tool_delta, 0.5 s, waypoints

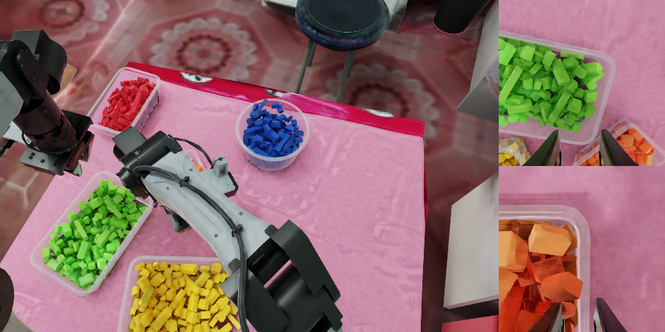R -110 658 231, 11 99 9, 49 2 -87, 22. L -300 543 278, -7 100 0, 26 2 97, 27. Camera 702, 0 89 45, 100 0 0

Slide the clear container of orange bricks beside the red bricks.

R510501463498501498506 L500500500500500500501
